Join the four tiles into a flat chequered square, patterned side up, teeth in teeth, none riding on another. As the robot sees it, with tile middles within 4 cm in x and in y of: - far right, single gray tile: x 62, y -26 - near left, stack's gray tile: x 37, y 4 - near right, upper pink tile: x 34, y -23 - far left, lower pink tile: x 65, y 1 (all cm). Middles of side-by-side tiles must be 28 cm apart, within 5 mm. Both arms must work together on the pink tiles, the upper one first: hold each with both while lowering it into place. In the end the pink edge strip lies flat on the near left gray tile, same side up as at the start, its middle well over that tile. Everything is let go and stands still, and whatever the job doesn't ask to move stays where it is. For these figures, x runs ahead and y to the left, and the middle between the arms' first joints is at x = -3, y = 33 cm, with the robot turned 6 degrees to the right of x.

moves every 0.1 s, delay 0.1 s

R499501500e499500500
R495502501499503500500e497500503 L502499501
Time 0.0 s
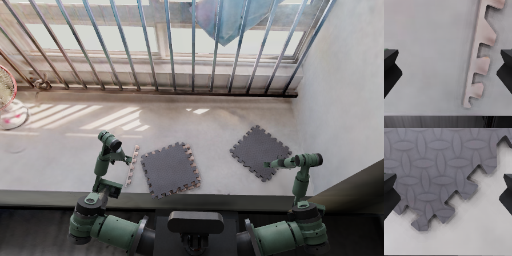C560 R615831374498596528600504494077e632814311 L389830379498600497600502495077e372805338

R489504500498507500500e494500505 L502499501
R485507500498509499500e491501506
R482508500498511498500e489501506
R479509499499513497500e488501508
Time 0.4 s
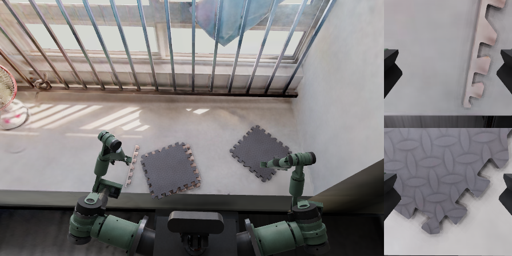C560 R611834374502596526599502483077e630814312 L389830379498600497600502495077e372805337

R478509500500514497500e487501508
R477509500501514496500e485501509
R477508500502515495500e485500510
R478506500504515495500e485499510
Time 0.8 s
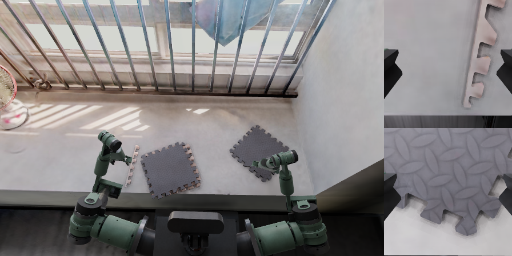C560 R602838374513596525593497463077e624814315 L389830379498600497600502495077e372805337

R480504500506515495500e486499509
R481503501507515496500e487499509
R483502502508513496500e488498509
R486500502509512496500e489498508
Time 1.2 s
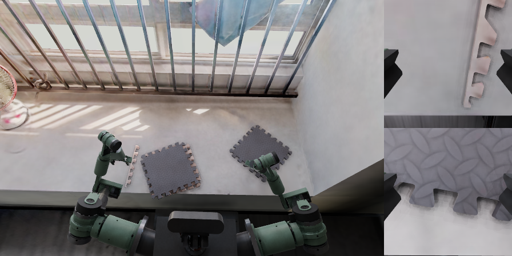C560 R594840374526592529582495442077e619814319 L389830379498600497600502495077e372805337

R488499502508510497500e490498508
R490499503507508498500e492498507
R492499503506506499500e494499505
R495498502504503499500e496499503
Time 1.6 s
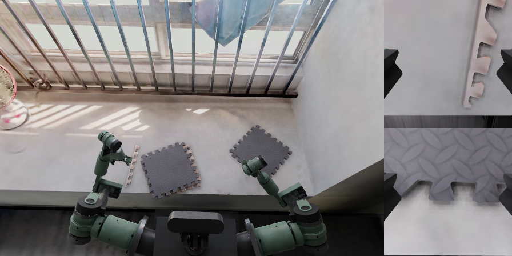C560 R589841374534587535573499432077e616814321 L389830379498600497600502495077e372805337

R498499501e498499502
hold
hold
hold
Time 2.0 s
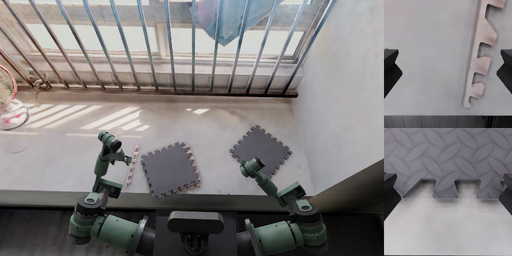C560 R588841374535586536572500431077e615814322 L389830379498600497600502495077e372806337

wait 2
L501501501500502499500e500500499
L505503501501506498500e499502496
L511507502503511496500e497505491
L516510502504517493500e496508486
L520512501506521492500e495509482
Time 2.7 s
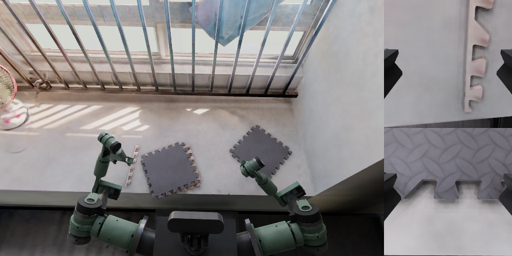C560 R588840375535586536572500430077e615814322 L392832380502600500598498482077e371807335

L524512501507523491500e494510479
L527511500508525490500e494511477
L529509499510527490500e494511475
L529507497512527491500e493510474
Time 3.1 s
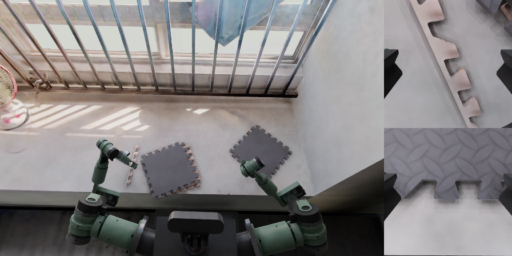C560 R588840375535586536572500430077e615814322 L403836380518598508584489447077e369811327

L529504496512526491500e493509474
L528501495512523491500e494508476
L526498495512521492500e495507477
L522497495511518494500e495505480
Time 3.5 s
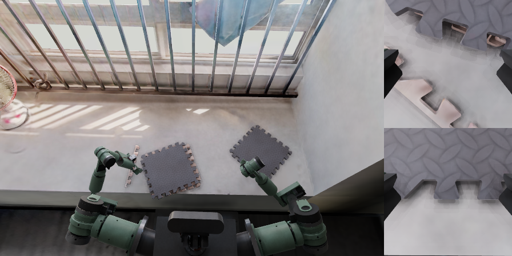C560 R588840375535586536572500430077e615814322 L415837379535592515556492418077e366814317

L518497496510515495500e496504483
L513497496508511496500e497503486
L508498498504505498500e498502492
L503500499e499500498
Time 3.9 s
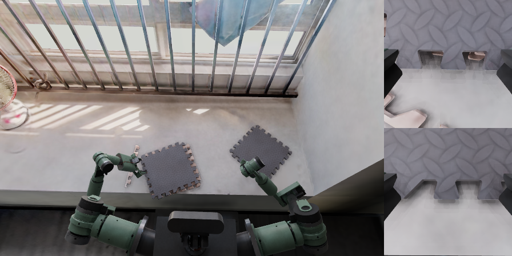C560 R588840375535586536572500430077e615814322 L421836377545587519539500408077e364816310

hold
hold
hold
hold
R499502499500500500460 L500500500500501500460
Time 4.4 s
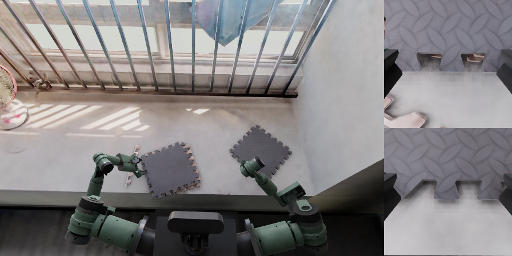C560 R588840375535586536572500430077e615814322 L422836377546587519538500408077e364816310

R498504498499500500460 L500500499500501500460
R498505498499500501465 L499500499500500500466
R498505498500500501485 L499500499500500500486
R498504498
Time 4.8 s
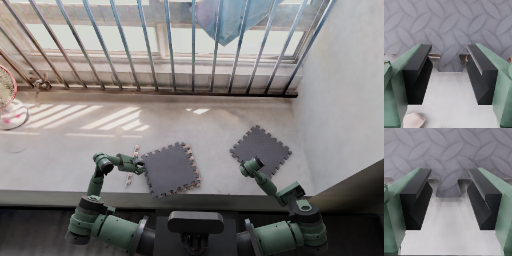C560 R587841375535586536571500430030e615814322 L422836376546587519537500407030e364816310

R498504498500500500505
R499504498
R499503498 L499500499
R499503498
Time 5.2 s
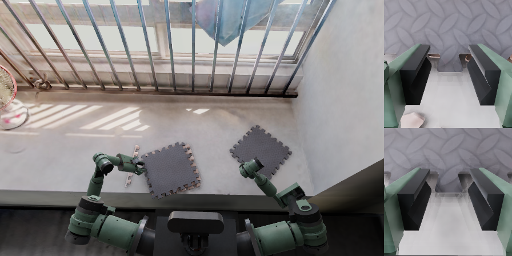C560 R587843374535587536571501430033e615815320 L422836376546587518537500407033e364816309

R499503499
R500502499 L500501499
R500502500 L500502499
R500502500 L500503500
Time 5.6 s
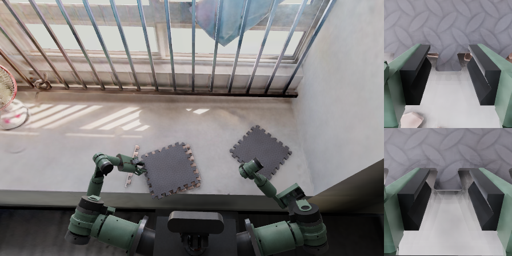C560 R586844374535587536571501430033e615815320 L422836376546587518537500407033e364816309

R500502500 L500503500
R501502500 L500502500
R501502500 L501502499
R500502500 L501502500
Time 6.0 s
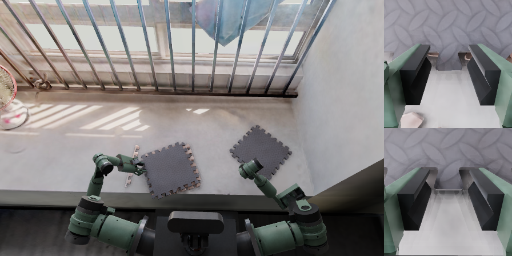C560 R586844374534587536572501430033e615815319 L422837376546587519537500407033e363816308

R500502500 L500503500
R500502499 L500503500
R501502499 L500503500
hold
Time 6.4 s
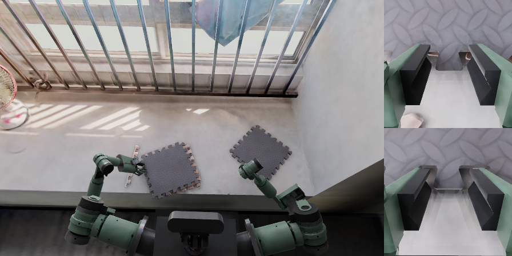C560 R586845373534587536572501430033e615815319 L422838376546587519537500407033e364817308

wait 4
R502496503
R504491507500500499500
R504493506
R502497502
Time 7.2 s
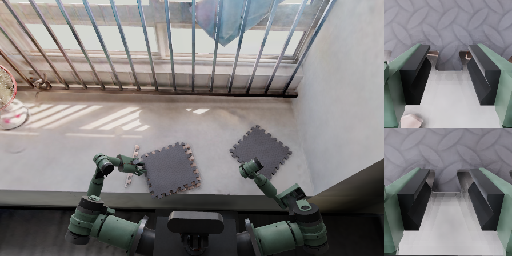C560 R587844374535587536571500430033e615815319 L422838376546587519537500407033e364817307

hold
R500502500 L499503500
R500504499 L499505500
R500504499 L500505500
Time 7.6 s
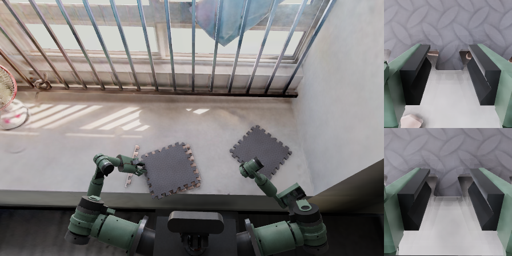C560 R588844375535586536571500430033e616815320 L422839376546587519537500407033e363817307

R499503500 L500504500
R500503500 L500503500
R500502500
R500501500500501500467 L500501500500500500467
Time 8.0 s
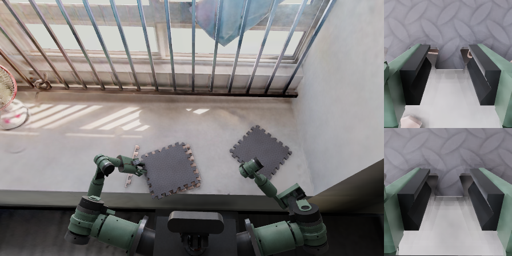C560 R587845375535586536572500430033e616815319 L422840376546587519537500407033e363817306

R500500500500501500467 L500500500500500500467
R500500500500500500477 L500500500500500500476
R500500500500500500477 L500500500500500500476
R500500500500500500477 L500500500500500500476
R500495500 L500496500
R500491500 L500491500
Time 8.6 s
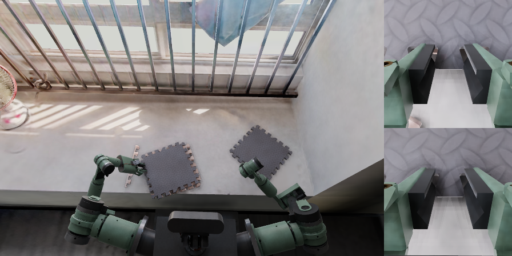C560 R588845375535586536571500429024e616815320 L422840376546587519537500407025e364817306

R500486500 L500486500
R500482501 L500482500
R500479501 L500478501
R500477500 L500476501
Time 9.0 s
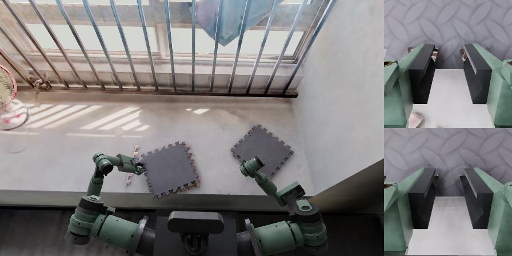C560 R588839374536586535571499429024e614813323 L422835376546587518537500407025e364816310

R499478501 L500478501
R499480501 L500481501
R500489501 L500489501
R500497501 L500497500
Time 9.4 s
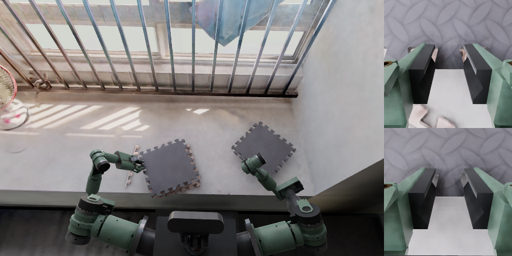C560 R588831374536586535570499429024e612810329 L422827376546587518537500407025e364813317

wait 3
Re500500500
R498499503500498500490e499501499
R496498507499496501490e497501499
R495497510499495503490e496501498
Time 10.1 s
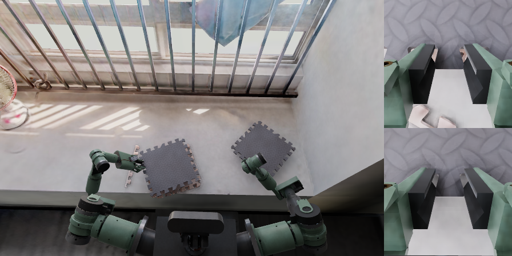C560 R588830375535587536572499431024e612809330 L422826376546587518537500407025e364813318

R495496513499495503490e496501498
R495495515498494503490e494501498
R495494518498492504490e493502497
R497494521499491505490e493503495
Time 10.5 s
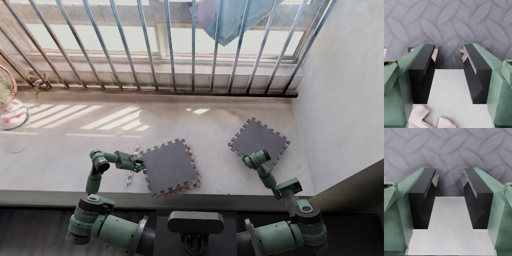C560 R586828382527589537579502438024e609810329 L422826376546587518537500407025e364813318

R499493523500491505490e493503495
R502493524500490504490e492502496
R505493525500490504490e492502496
R508493526501490504490e491502496
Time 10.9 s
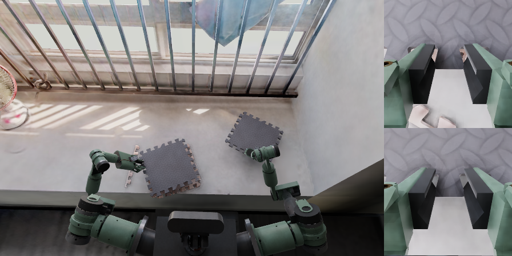C560 R586825392516590540587506452024e606810328 L422826376546587518537500407025e364813318

R512494526502490503490e491502495
R517496526502490502490e492502495
R521498525503490502490e492502495
R525500523503491502490e493502494
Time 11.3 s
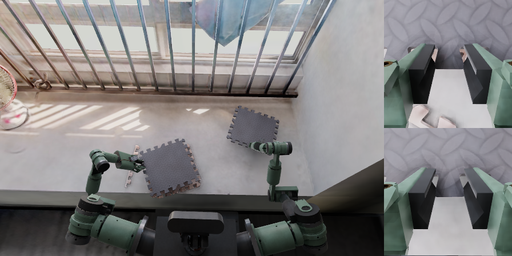C560 R593822403506589545594510467024e602811326 L422826376546587518537500407025e364813318

R529503520503492501490e493502495
R532506518503493499490e493502495
R534509515503493499490e493501495
R535510512503494498490e494501496
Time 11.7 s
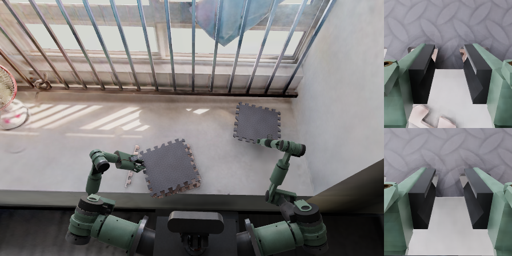C560 R606823411501587549598510480024e599812324 L422826376546587518537500407025e364813318

R535513509502495498490e495501496
R535515506502495497490e496501497
R535516503502495497490e496501496
R533516500501496497490e496501497
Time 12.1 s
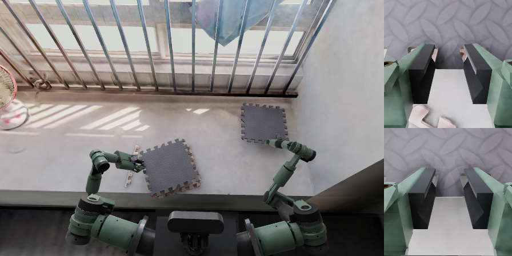C560 R621829414500585552599506490024e597812323 L422826376546587518537500407025e364813318

R530516499500497497490e497501498
R526515498500497497490e498501497
R522514496501498498490e498501497
R518512496501498499490e498501497
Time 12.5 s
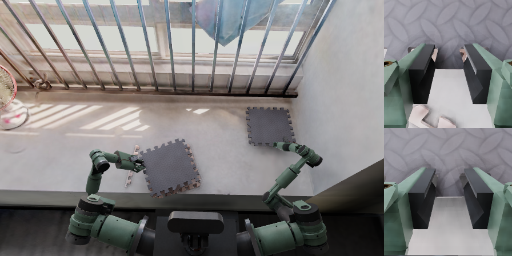C560 R633835413502585553600501495024e596813322 L422826376546587518537500407025e364813318

R512509497500499499490e499500499
R507504499e500500500
R502501500e500500500
hold
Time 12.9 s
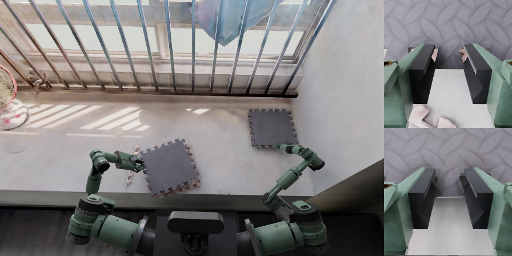C560 R638838412502585553600500497024e595813321 L422826376546587518537500407025e364813318

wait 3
L509498504500501499490e503499505
L531494514500504497490e510495519
L560488526500509494490e520489538
L584480533500512493490e530481553
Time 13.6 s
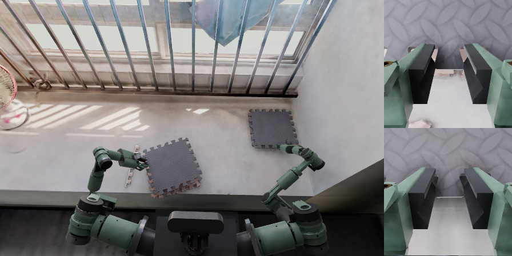C560 R638838412502585553600500496024e595813321 L431824380549586516533499406025e367811324

L599473534500513494490e538472563
L605469532501514495490e542461566
L603468529502513497490e544453564
L595468526502510500490e545447558
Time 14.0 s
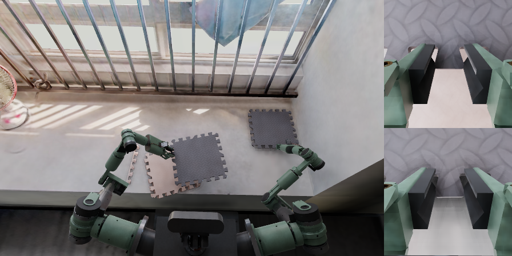C560 R638838412502585553600500496024e595813321 L472814392558581505515496401025e383798348

L582470523503506502490e543445549
L566474521504504502490e535449537
L547480517504502502490e526459525
L526487512e516475514
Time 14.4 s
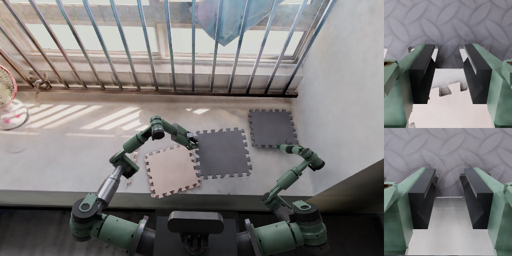C560 R638838412502585553600500496024e595813321 L504804400557582504506500400025e399779366

L510494505e506490505
L502499501
hold
hold
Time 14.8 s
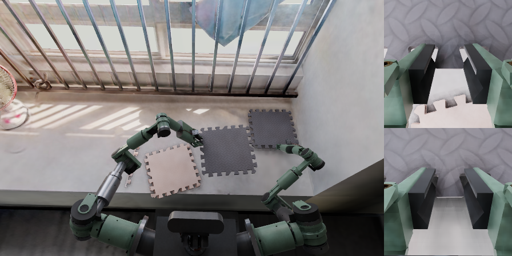C560 R638838412502585553600500496024e595813321 L509802401556583505506501400025e403774368

hold
L511522496499502501490e504505497
L533574485498505503490e514517489
L543613473498507505490e522527482
L531597474499506505490e519523483
L512543487500503502490e509511492
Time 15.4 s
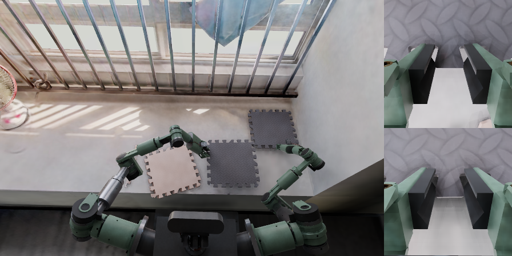C560 R638838412502585553600500496024e595813321 L521833394552585499499500400025e408779364

L503508497
hold
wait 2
R500503500 L501503500
R500505500 L503505500
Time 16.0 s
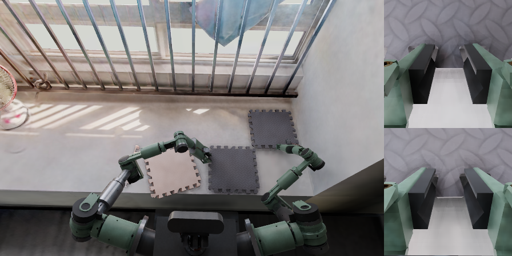C560 R638838412502585553600500496024e595813321 L523839392551586498497500400025e410782362

R500506500501501500490 L503505500
R500505500 L503504500500501499490
R499505500 L502504500
R500505500 L500504501
